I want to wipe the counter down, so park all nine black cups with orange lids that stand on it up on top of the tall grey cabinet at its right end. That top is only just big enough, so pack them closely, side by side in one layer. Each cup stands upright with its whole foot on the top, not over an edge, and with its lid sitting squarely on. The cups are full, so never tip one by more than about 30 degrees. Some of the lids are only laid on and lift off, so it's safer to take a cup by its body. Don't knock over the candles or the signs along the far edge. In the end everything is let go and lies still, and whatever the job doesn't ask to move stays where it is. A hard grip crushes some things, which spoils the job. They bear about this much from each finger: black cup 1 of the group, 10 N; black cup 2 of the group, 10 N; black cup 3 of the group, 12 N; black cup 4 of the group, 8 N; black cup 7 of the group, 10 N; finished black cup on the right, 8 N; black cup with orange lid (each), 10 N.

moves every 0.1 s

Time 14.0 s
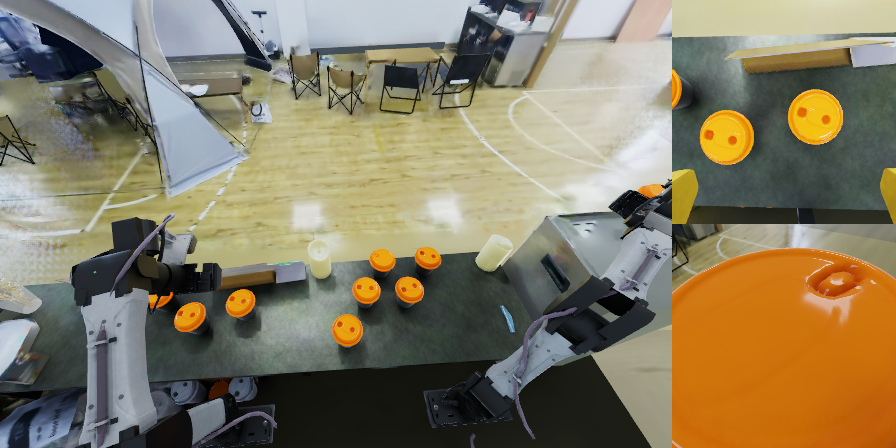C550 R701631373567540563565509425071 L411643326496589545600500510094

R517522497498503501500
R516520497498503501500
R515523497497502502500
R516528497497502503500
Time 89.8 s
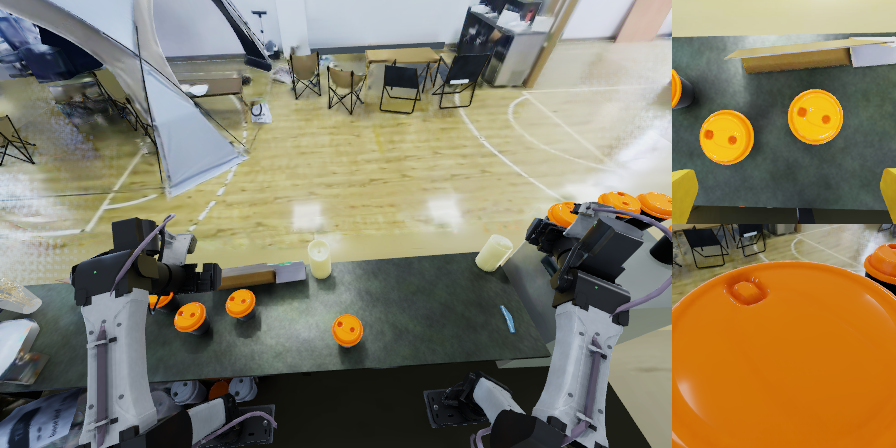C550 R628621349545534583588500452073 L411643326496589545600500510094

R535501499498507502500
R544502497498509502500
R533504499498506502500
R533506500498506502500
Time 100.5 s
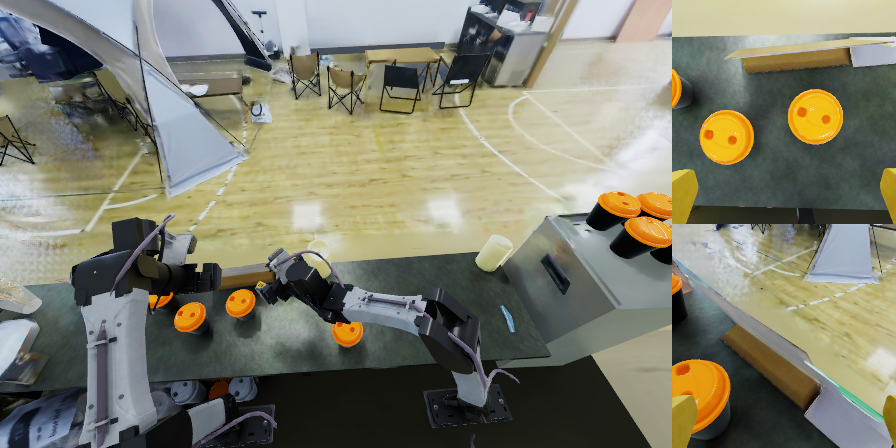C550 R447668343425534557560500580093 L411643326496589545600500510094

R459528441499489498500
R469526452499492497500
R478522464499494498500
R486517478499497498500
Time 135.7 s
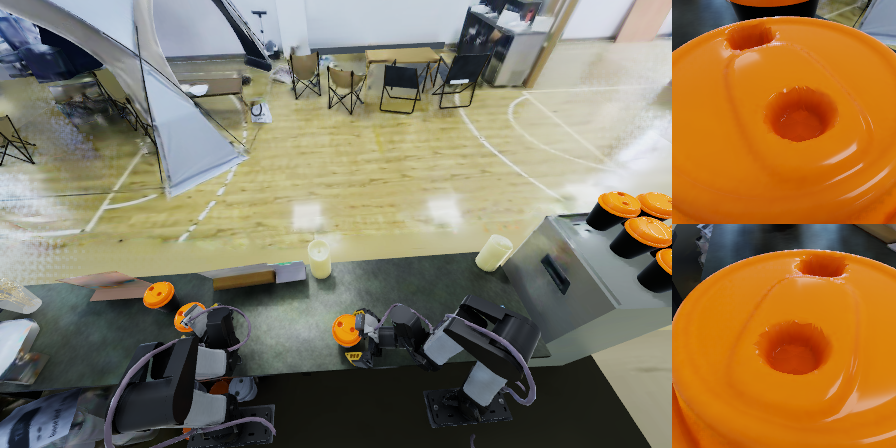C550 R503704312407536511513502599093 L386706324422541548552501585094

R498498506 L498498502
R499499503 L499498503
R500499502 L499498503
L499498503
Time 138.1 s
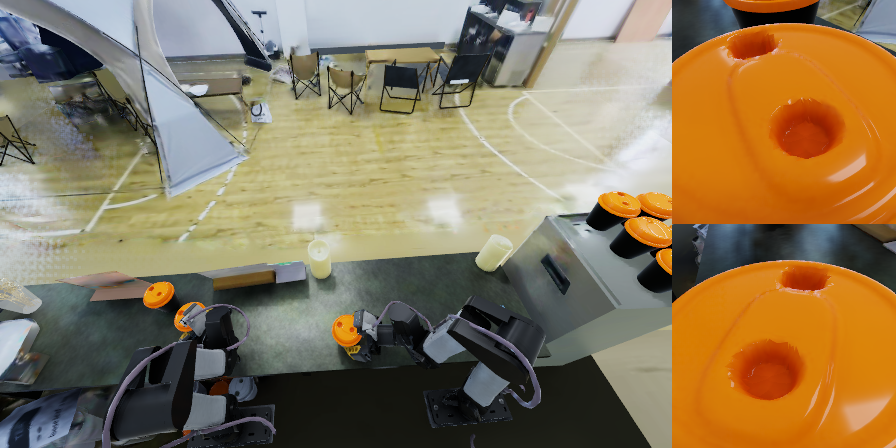C550 R503703313408538511514503599073 L386705324422541547553502585071

R500481500 L500496502
R499473502502500502500 L500496502
R498469503503500503500 L500496502
R497468503504500504500 L500496502
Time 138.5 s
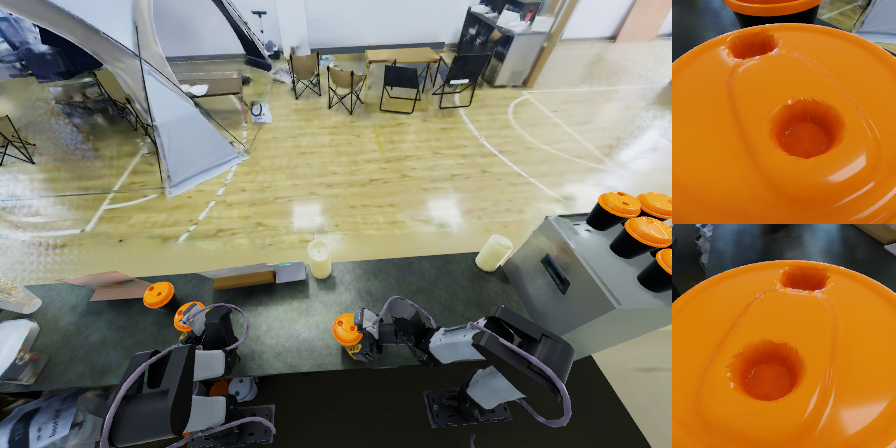C550 R503698313409539511513505599073 L386704324422541547553502585071

R497473503504500504500 L500496502
R498478502503500503500 L500496502
R498480502503500503500 L500497502
R498480502503500503500 L500497502
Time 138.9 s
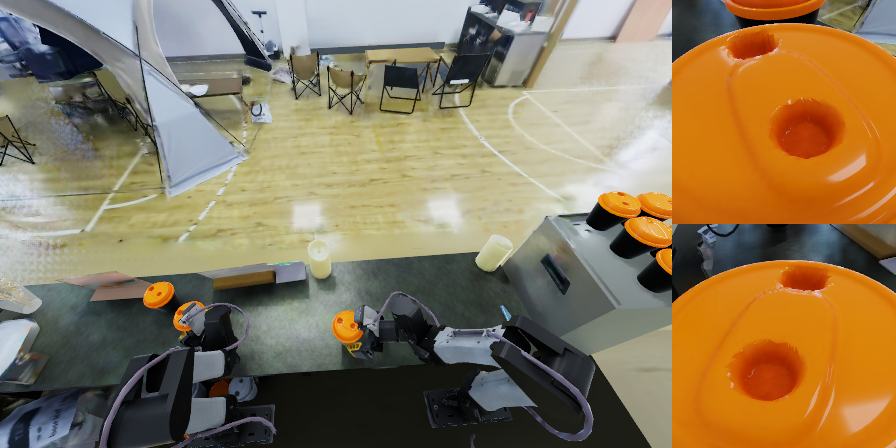C550 R503694313408539511513504599073 L386704324422541547552502585071

R498480502503500503500 L500497502
R499481502503500503500 L500497502
R498481502503500503500 L500497502
R498485502503500503500
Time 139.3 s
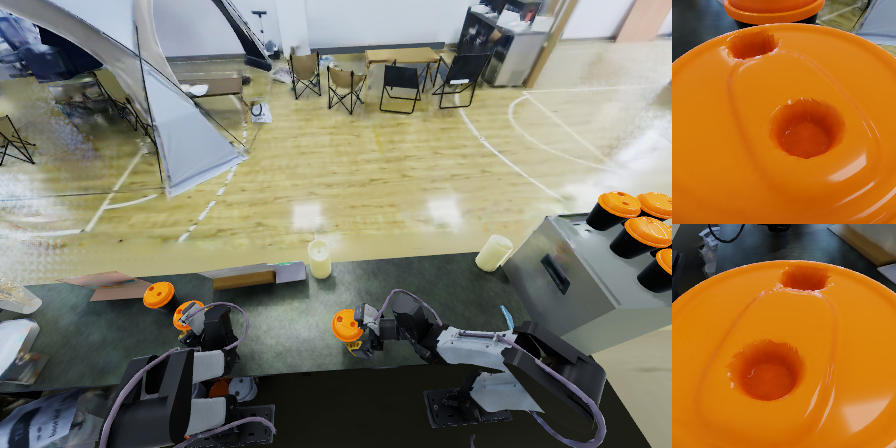C550 R503691313408538511513504599073 L386703324422541548552501585071

R498487502503500503500
R499490502503501502500
R499490502503501502500
R499490502502501502500
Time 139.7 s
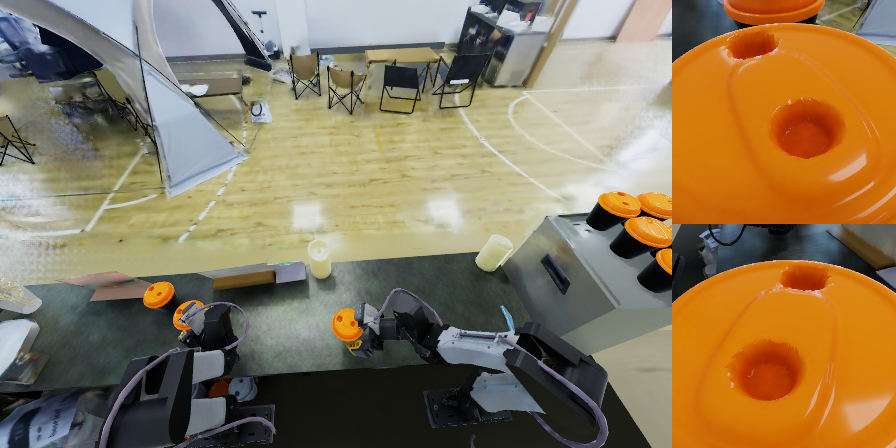C550 R503690313408538511513504599073 L386703324422541548552501585071

R499491503502501502500
R499492503
R500495502
R500498501
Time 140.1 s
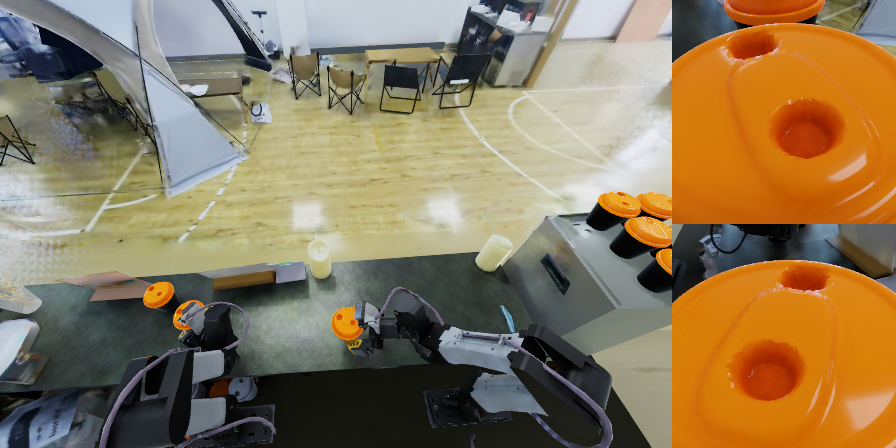C550 R502688313407536511513502599073 L386703324422541548552501585071

hold
hold
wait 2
R510490505500505500500 L500494500
R521480508500510500500 L500488500
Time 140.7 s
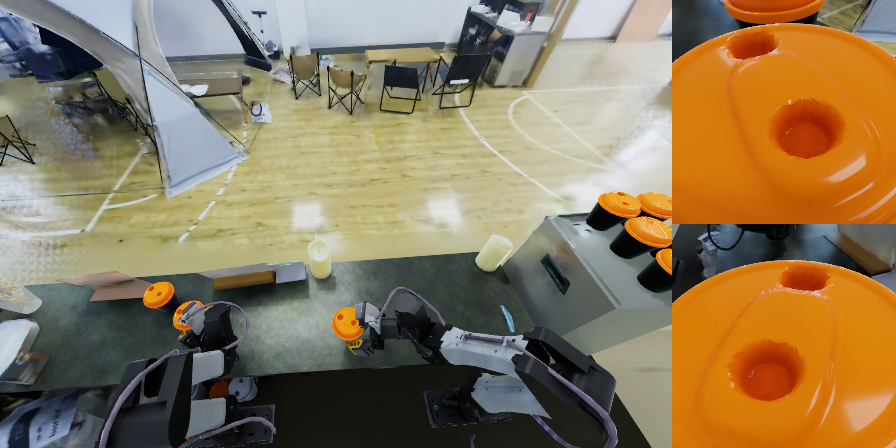C550 R504687313408537513515503599073 L386702324422542547552503585071

R529471511502515501500 L500483502
R533471515502517502500 L500482503
R530481514500516501500 L500486502
R531485514499516500500 L502486502501502500500
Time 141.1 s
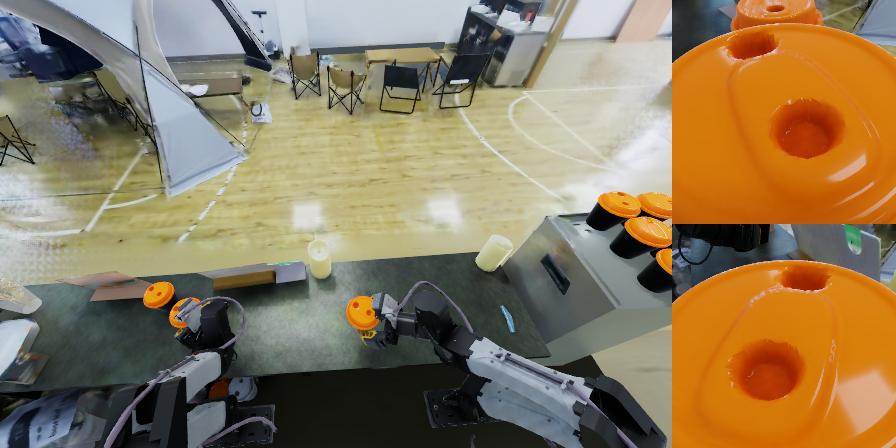C550 R514677316411535528530501595073 L386697324422541547552502585071

R533485514498517499500 L503485503
R529483513500516500500 L503485504501503500500
R529477515501516501500 L506484506501505500500
R532476516501517501500 L510483506500508500500
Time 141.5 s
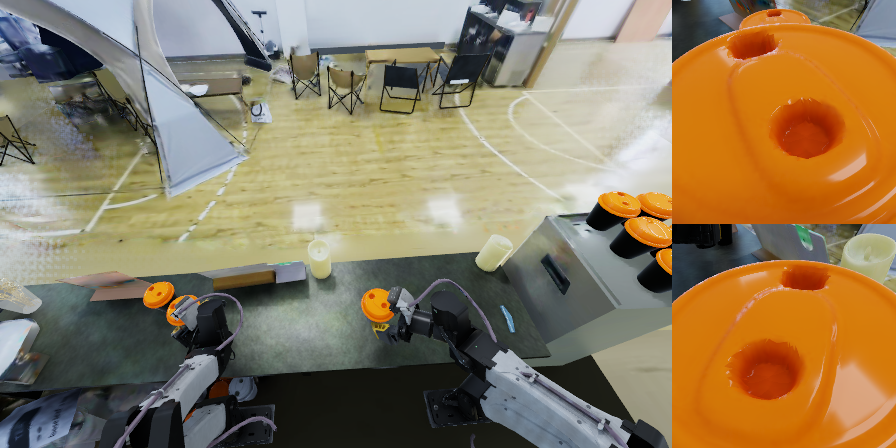C550 R524672320417537542546502589073 L386692324423541549554501584071

R533476517501518501500 L512482507500509500500
R539471518501520501500 L521476512501515500500
R546468519500523501500 L529471516501521500500
R545467519501523501500 L533473517501523500500
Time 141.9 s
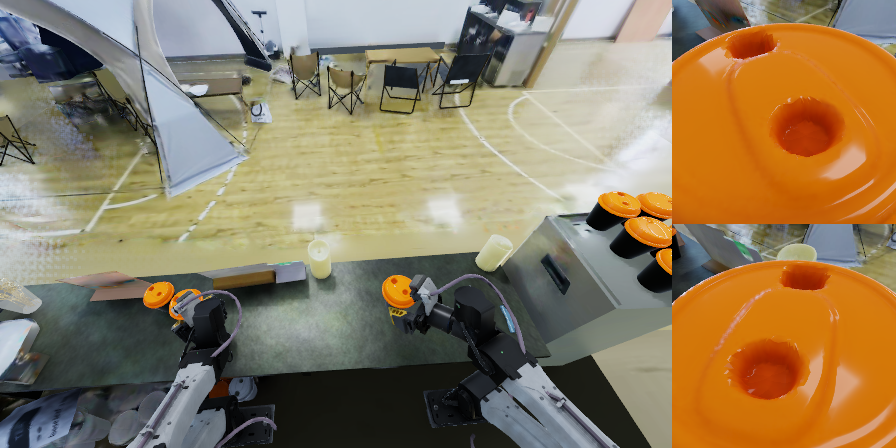C550 R537662325429536560565501576073 L392684326430541559565500576071

R540469517501521501500 L533477517500522500500
R536473515501518500500 L532484514499521500500
R536478515499518500500 L533487512499520500500
R536477514500518500500 L535487511500520500500
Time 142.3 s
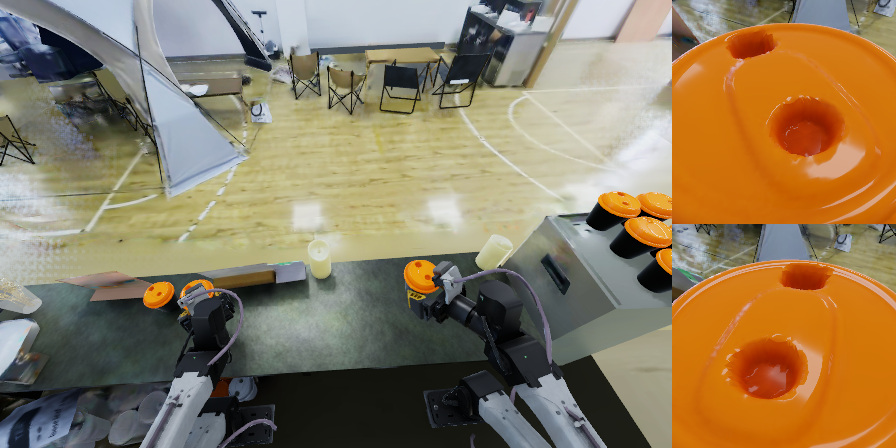C550 R549652330443535574579501561073 L402679330444541572579500561071

R535477513500517500500 L535488511500519500500
R536478514500517500500 L536490510500519500500
R536478515499517500500 L538492509500519500500
R535481515498517500500 L539494507499519501500
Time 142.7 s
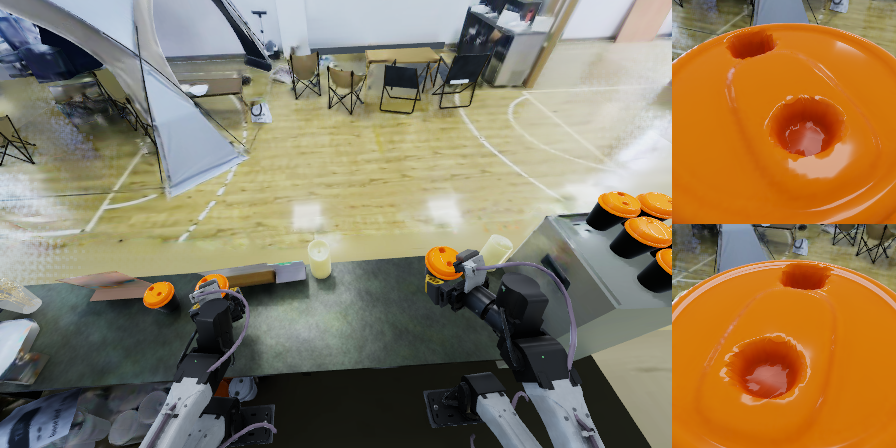C550 R561643335458533585590500544073 L413676332459541581589500545071

R535481514498517501500 L540495506499519501500
R537481513498518501500 L541495506500519500500
R537481512498518501500 L541496505500518500500
R537481511498518500500 L543498504500518500500
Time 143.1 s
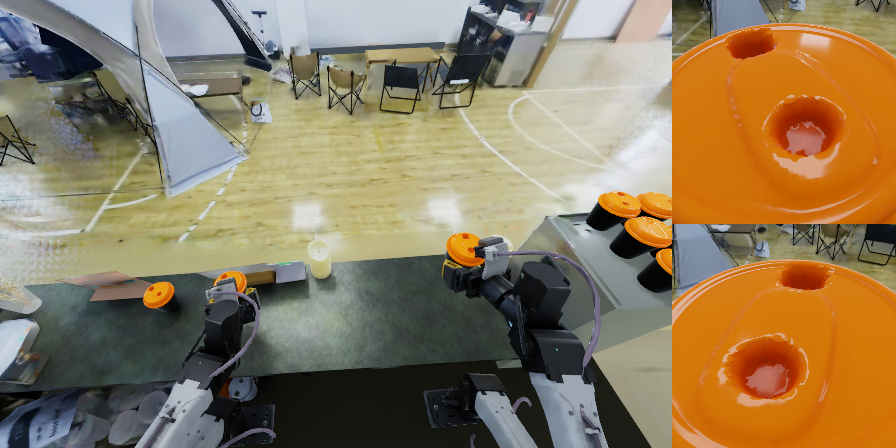C550 R572635338475533591596500526073 L425675334475541588596500528071

R539482510498518500500 L544499503500518500500
R539482510499518500500 L543499503500517500500
R539482510499518501500 L543499503501517500500
R539482509498518501500 L544500503500517500500
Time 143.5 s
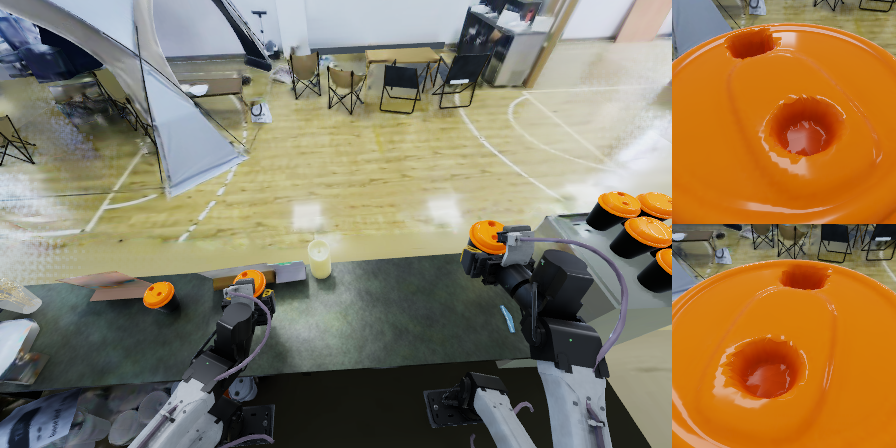C550 R584627341493533594600500508073 L439674334491540591600500510071

R540482509498518501500 L544502503499517500500
R542485510498519501500 L546503503500518500500
R544488510498520501500 L548502502500519500500
R541492509498518501500 L544503501500518501500
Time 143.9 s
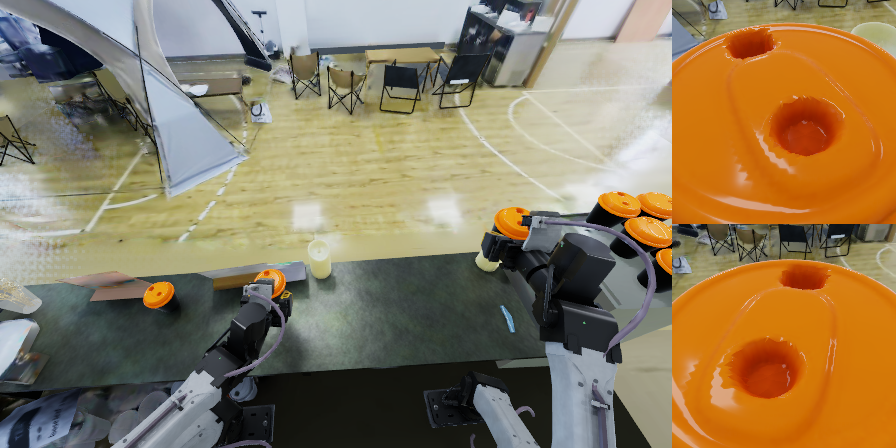C550 R596620345511533594599500488073 L452675335508540591600500492071

R543497508498519501500 L545503501500519501500
R545500508498520501500 L548503501500520500500
R542501508499519501500 L545503500500519500500
R544501509500519501500 L546505500499519500500
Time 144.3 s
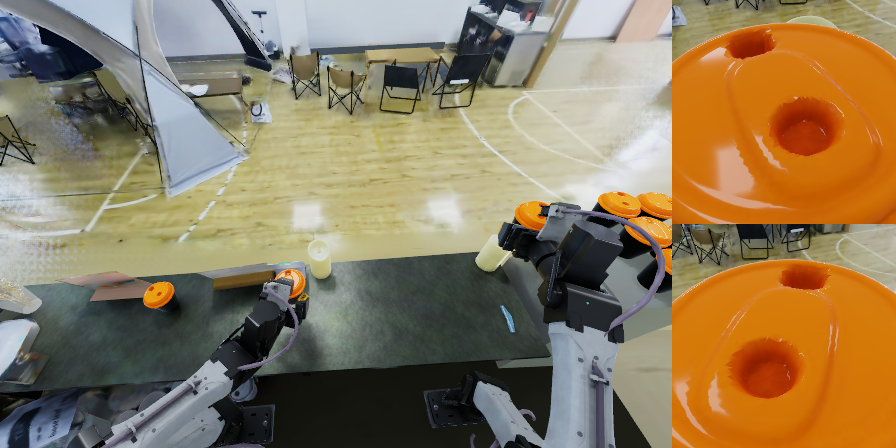C550 R608620348528535589595500470073 L465677336523541588597500475071

R547502509499520501500 L548506499499519501500
R545500507500520500500 L546505499500519500500
R546499508500519500500 L547507499500519500500
R548501508500520500500 L547510500500519500500
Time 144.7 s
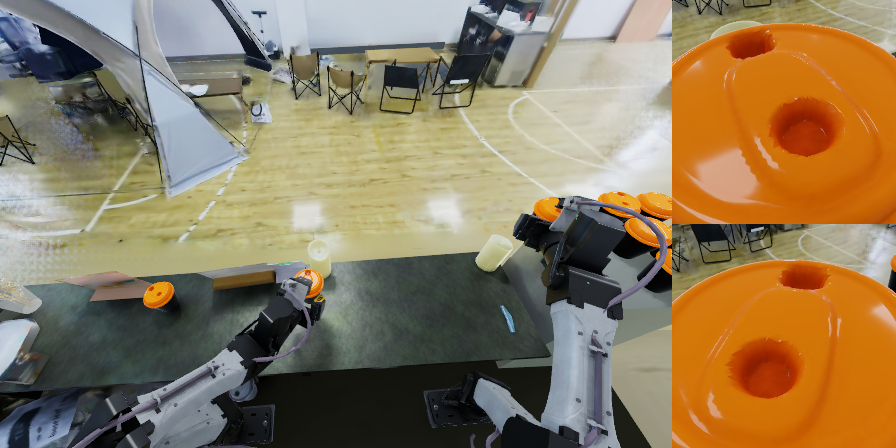C550 R622620352544536583588500453073 L478679337538541583591500459071

R550502509500520500500 L549512500499520501500
R550504510499519501500 L548515499499519501500
R550504511499518501500 L548515500500518501500
R549503512500518500500 L547517499500517501500
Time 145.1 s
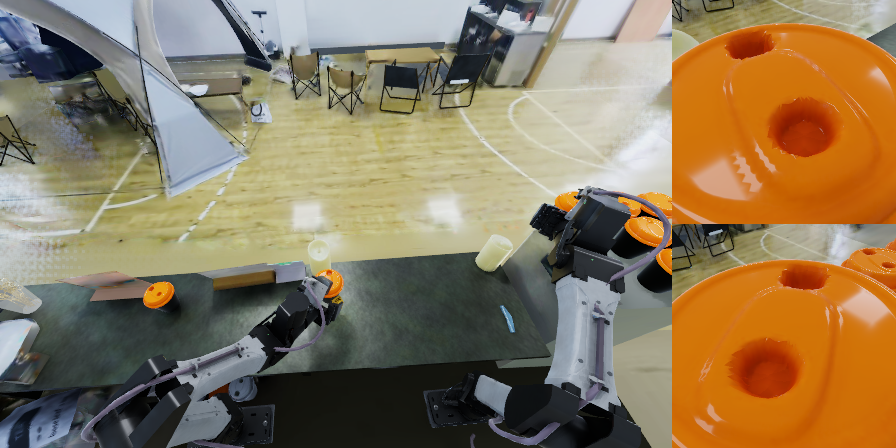C550 R636621357558536573578500438073 L492683339551541576583500445071

R538504508500514500500 L536514498499514501500
R536510508500512500500 L535516499499513501500
R538513511501511500500 L538518502500513500500
R542518515500511500500 L543523503500513500500
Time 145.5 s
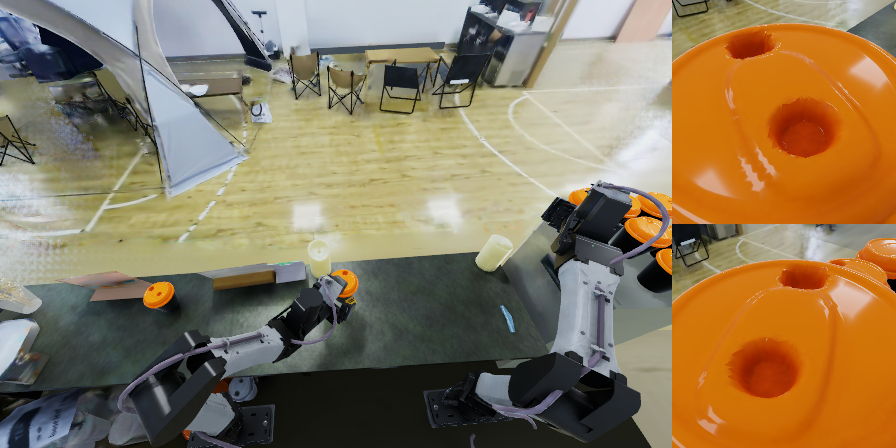C550 R647623362566535567571500429073 L503688341559541570577500436071

R532518511498508501500 L532520499499511501500
R525519509498506501500 L529522500499508501500
R520515508500504500500 L528521504500507500500
R518513507501503500500 L526523503500506500500
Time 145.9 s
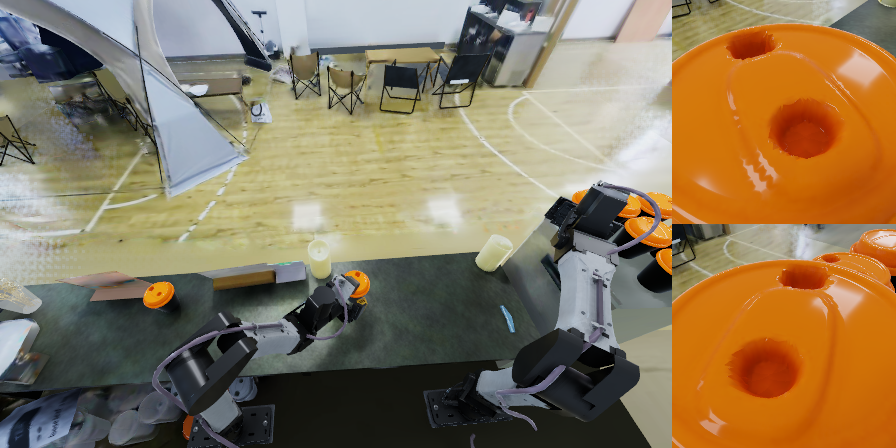C550 R654627365569535563568500426073 L511694344563541566573500431071

R516520507 L520524502499505501500
R515524507498502502500 L518521501499504501500
R513527507497501502500 L517518502500503500500
R511528505497501503500 L513516499
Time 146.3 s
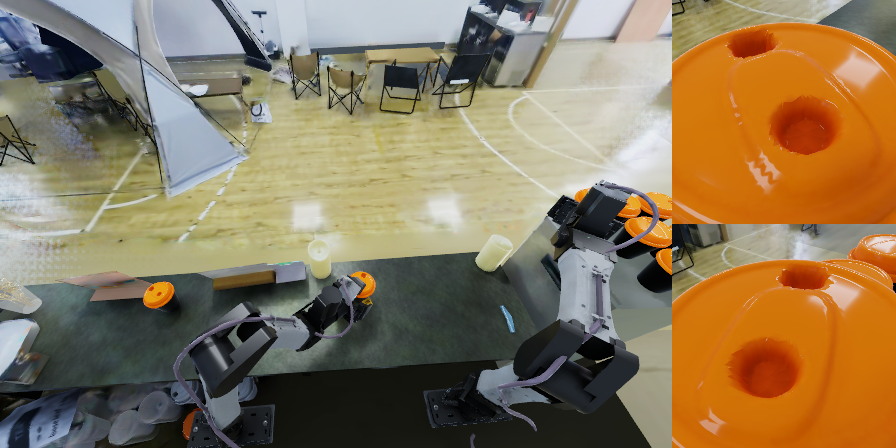C550 R657628367570532563566501425073 L515699346564541565572499430071

R510529504496501503500 L511515499
R509531504496501503500 L509515499
R508533505496500503500 L509514500
R508534504495500504500 L509514499
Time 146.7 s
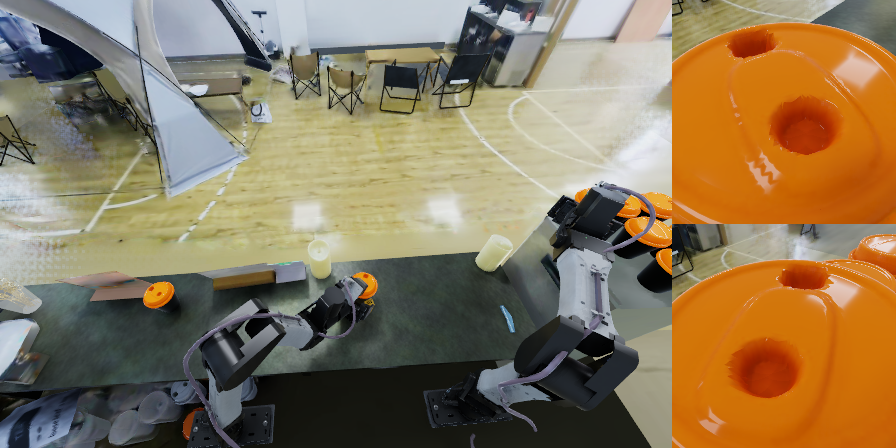C550 R659629368571531563566501425073 L517702347564541565571500430071

R508533504495500504500 L509514499
R508532504495500504500 L509514498
R506530504496500503500 L507512498
R505528503496500503500 L506511497
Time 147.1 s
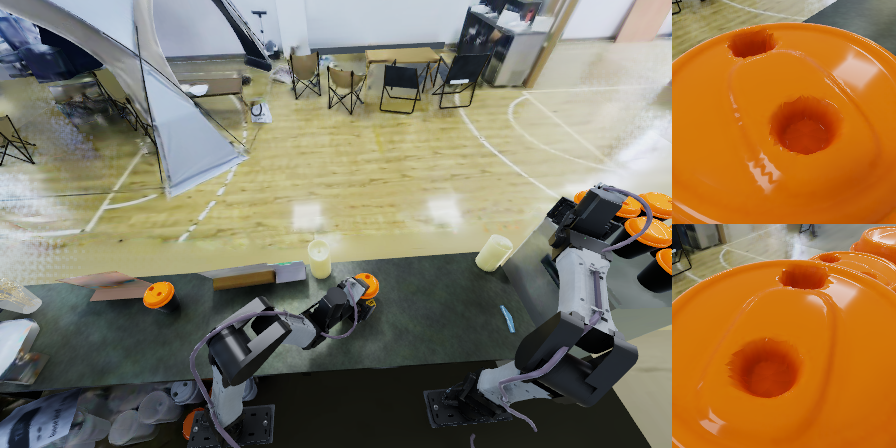C550 R660631369571532563566501425073 L518704347564541564571500429071

R504527502496500503500 L505508497
R504526501495500504500 L505507497
R504526501495500504500 L504507497
R504526501495500504500 L504507497
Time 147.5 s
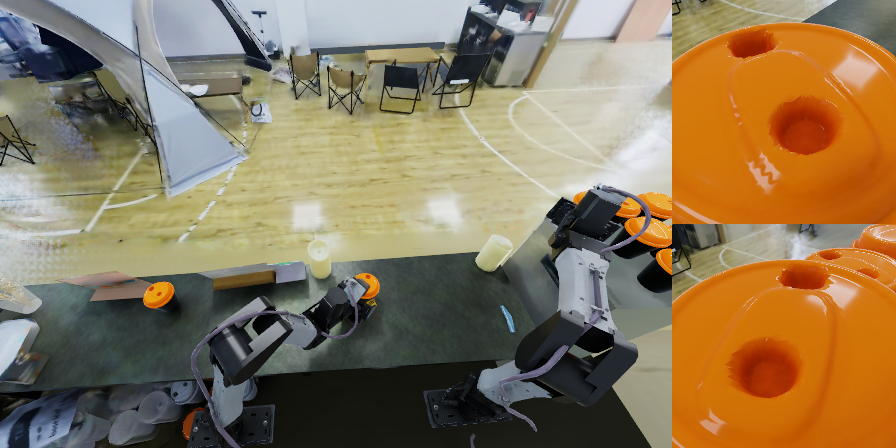C550 R660633369571533562566501425073 L519704347565541564571500429071

R503523501496499503500 L503507497
R501515501497499502500 L502504498
R500504501 L501502499
L500502499
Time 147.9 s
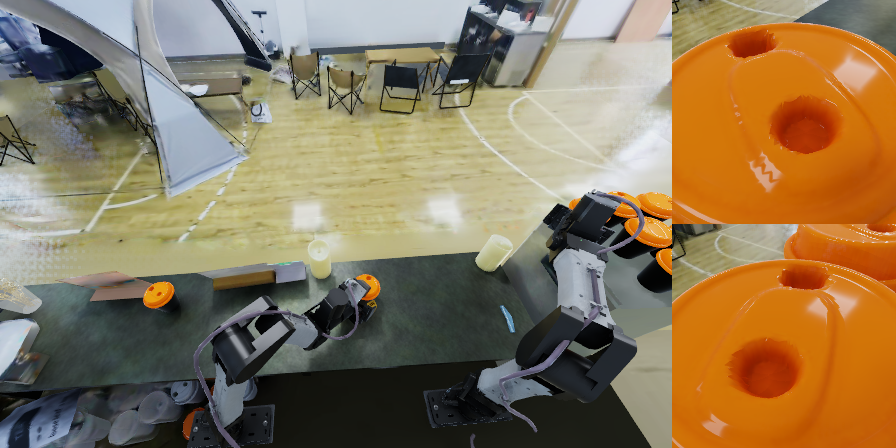C550 R661638369570537561565500424073 L519705347565541564570500429071

hold
L500502499
hold
hold
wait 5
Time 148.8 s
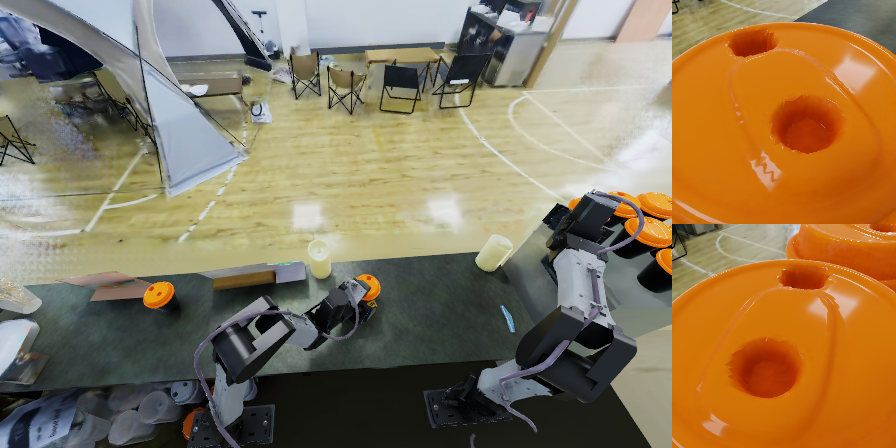C550 R661638369570537561566500425073 L520705347565541564570500429071

R500498500501500500510 L500501499499500500523
R500498500501500500510 L500501499499500500523
R500499500501500500505 L499499500500500500511
hold
